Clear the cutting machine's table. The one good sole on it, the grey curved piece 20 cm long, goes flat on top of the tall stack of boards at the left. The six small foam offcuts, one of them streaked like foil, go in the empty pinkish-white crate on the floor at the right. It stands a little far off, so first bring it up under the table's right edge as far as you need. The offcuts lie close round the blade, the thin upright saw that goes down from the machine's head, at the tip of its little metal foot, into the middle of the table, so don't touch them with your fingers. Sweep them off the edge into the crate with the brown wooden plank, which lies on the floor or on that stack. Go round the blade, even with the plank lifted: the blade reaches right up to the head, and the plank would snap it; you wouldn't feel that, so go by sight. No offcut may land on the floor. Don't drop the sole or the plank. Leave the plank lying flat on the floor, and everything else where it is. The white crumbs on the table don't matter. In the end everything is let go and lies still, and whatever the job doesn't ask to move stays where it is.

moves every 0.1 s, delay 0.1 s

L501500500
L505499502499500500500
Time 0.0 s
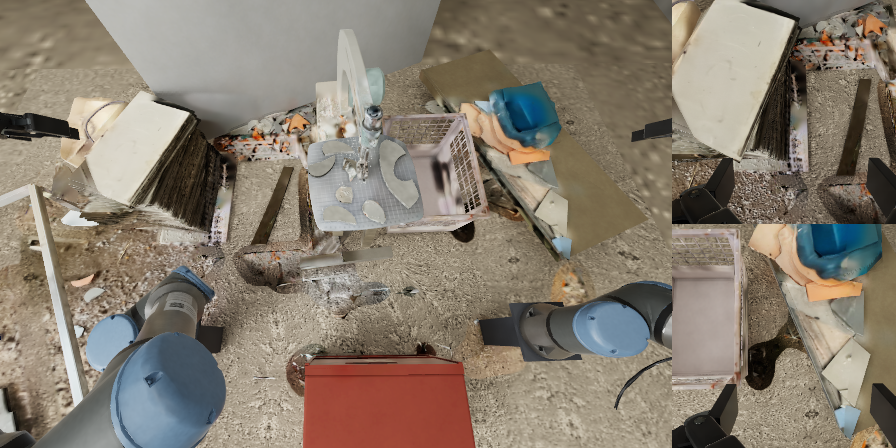C568 R668617345502589545600497501087 L361611344500587550600499502087

L511497503498500499500
L518495506497501499500
L523494506496501499500
L530493508494501499500
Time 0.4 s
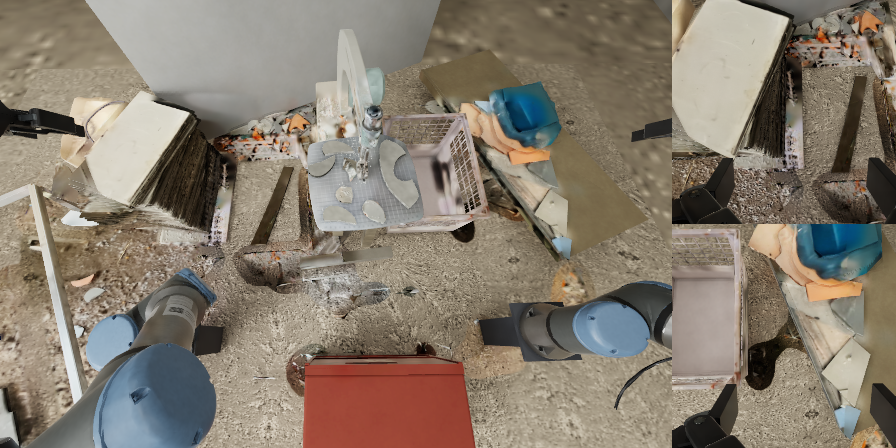C568 R668617345502589545600497501087 L365610345501588547600498501087

L535491509494500500500
L541489510494500500500
L545488510494500501500
L550486510494500502500
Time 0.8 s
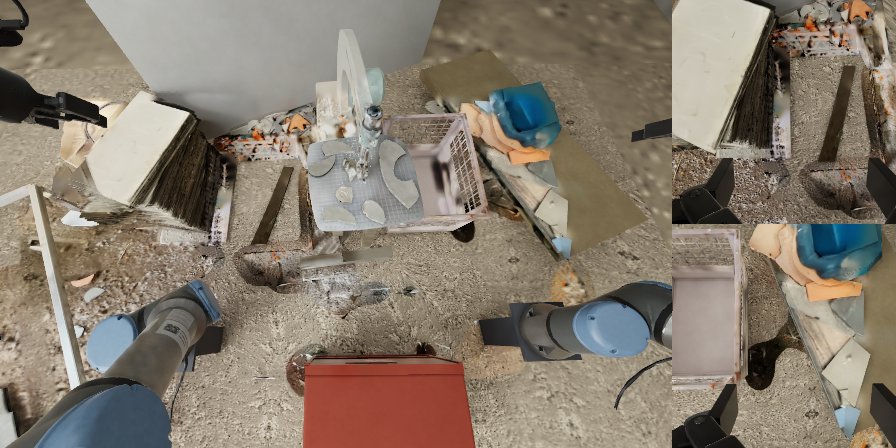C568 R668617345502589545600497501087 L378607348501591541600498501087

L556486509495501504500
L562484508496501504500
L567483506498500505500
L571482504500500505500
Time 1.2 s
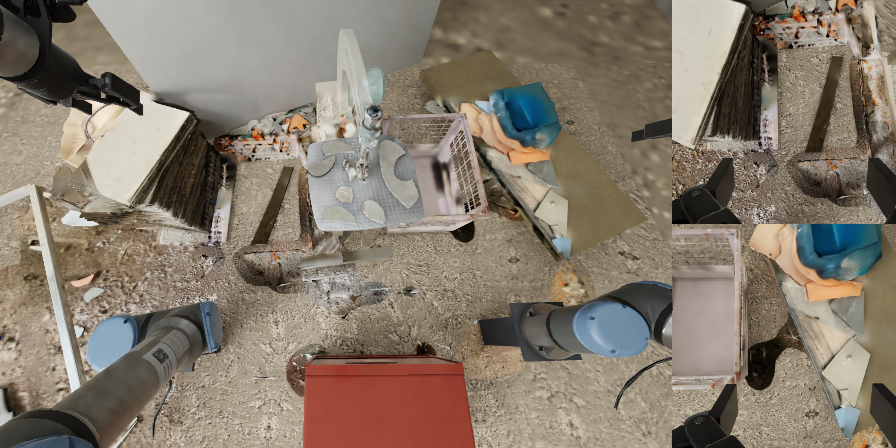C568 R668617345502589545600497501087 L398602350497594535600503500087

L576481500502500506500
L580480495503501505500
L585479490505500505500
L587479484507501504500
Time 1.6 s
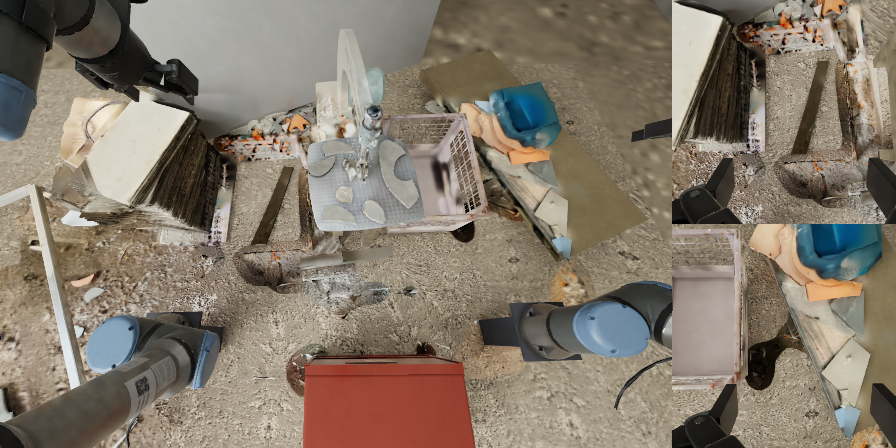C568 R668617345502589545600497501087 L426595349491592538600510500087

L588478478509501503500
L588479470510502501500
L588479464511502500500
L585479458511502499500
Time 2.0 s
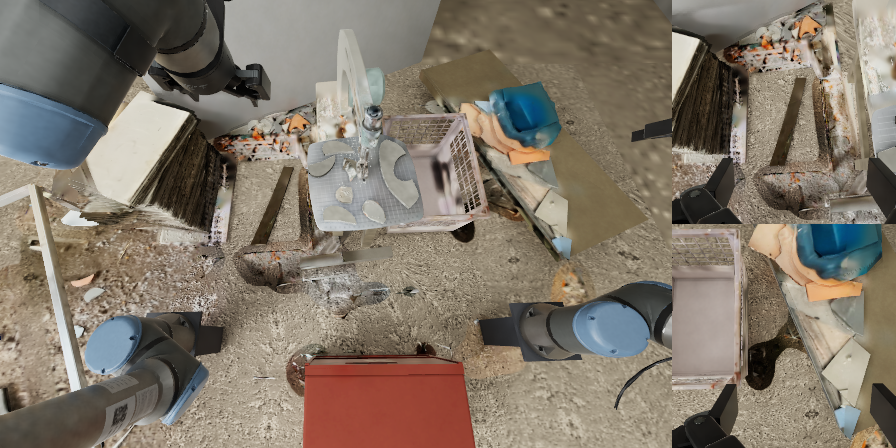C568 R668617345502589545600497501087 L457587340489587548599513500087

L580479454511503498500
L574481449511503496500
L567483448510503495500
L559484448509503494500
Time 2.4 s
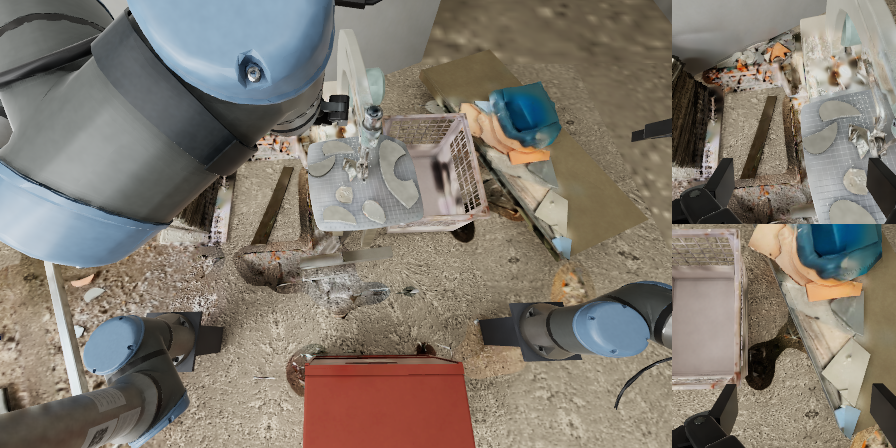C568 R668617345502589545600497501087 L485580323494580560600509498087

L550485451508503495500
L542488455507503495500
L533490462506502496500
L524493472504502496500
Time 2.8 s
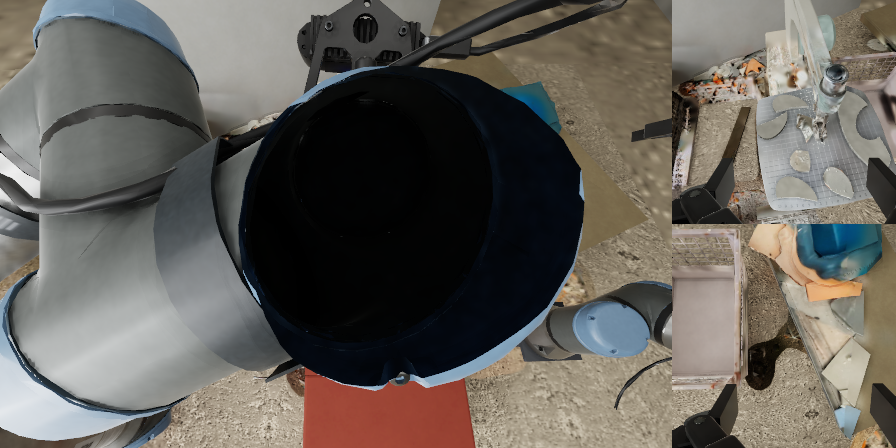C568 R668617345502589545600497501087 L503575306501574567600503495087

L514495483503501497500
L506498493
L502499498
hold
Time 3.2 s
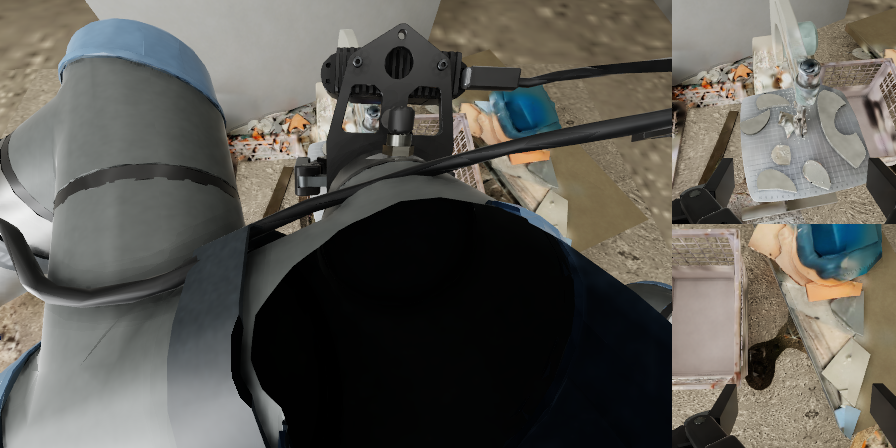C568 R668617345502589545600497501087 L507573300505571570600500494087

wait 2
L509515510500497500500
L527551537500490500500
L542599571500482501500
L531580558500486501500
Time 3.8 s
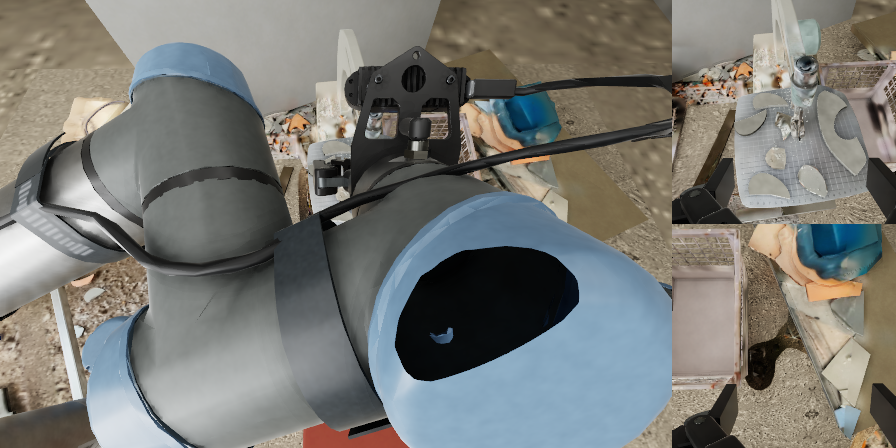C568 R668617345502589545600497501087 L513583307500571570600500501087

L524593563500485500500
L515594561500485500500
L512584554500486500500
L503550531500492500500
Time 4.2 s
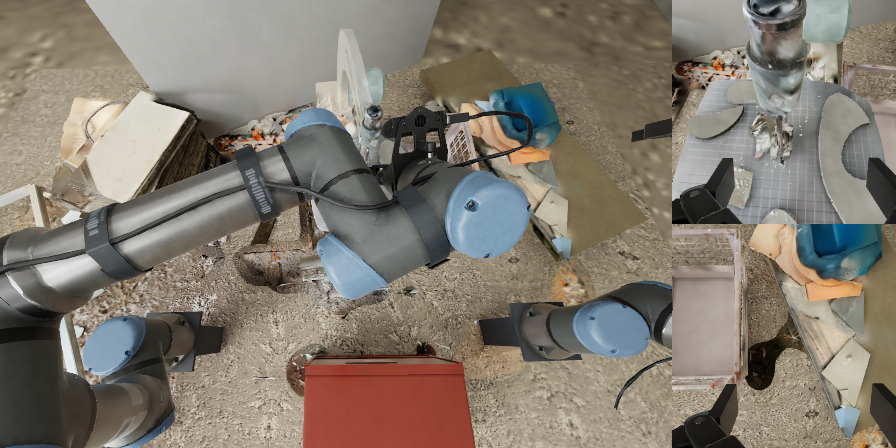C568 R668617345502589545600497501087 L523618330485571568598500521087

L500517510
L500514508
hold
hold
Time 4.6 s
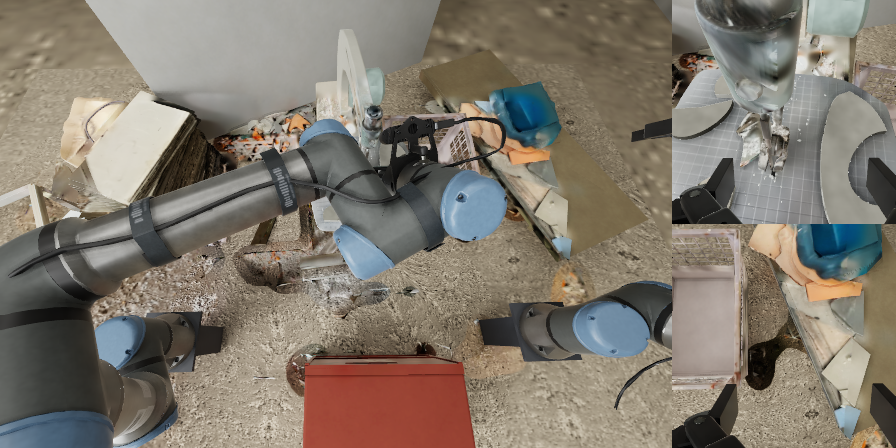C568 R668617345502589545600497501087 L523626335483571568597500525087

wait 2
L504504502500498501464
L508508503500497501464
L511511504500495500466
L507508503500497500482
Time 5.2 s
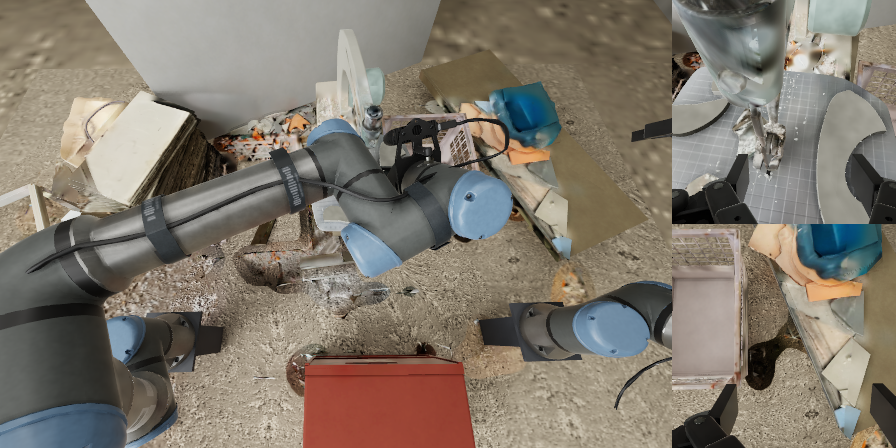C568 R668617345502589545600497501087 L525628336480571567596501528063

L508508504500496500500
L508509504500497500500
L511512504501495500500
L507508503500497500500
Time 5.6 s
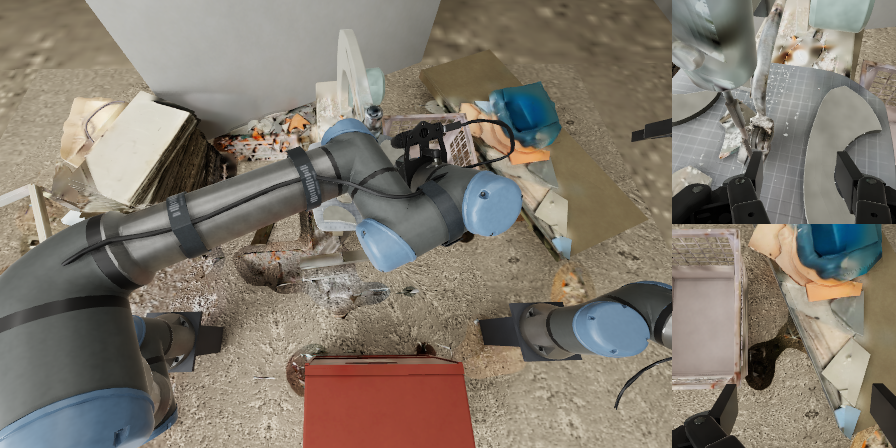C568 R668617345502589545600497501087 L528632337477571566595500532052

L508508503500497500500
L507510503500497500500
L509514504500496500500
L506510503
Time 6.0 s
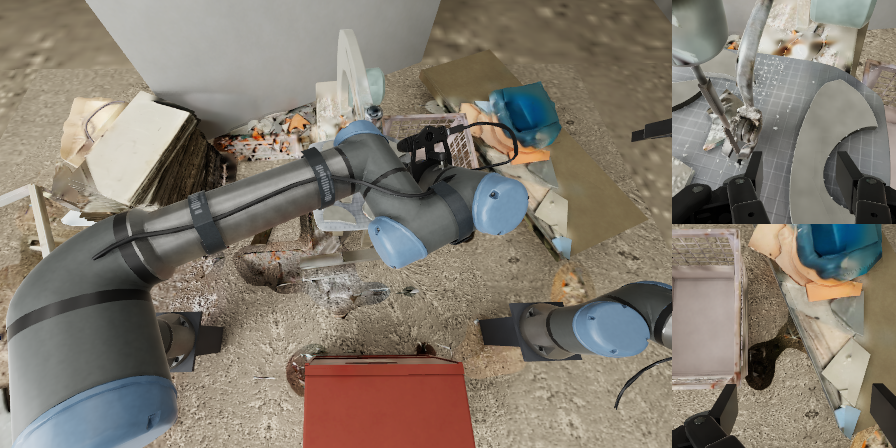C568 R668617345502589545600497501087 L531635338474571565593500536052

L504509502
L502510501500499500500
L502512501
L502511501
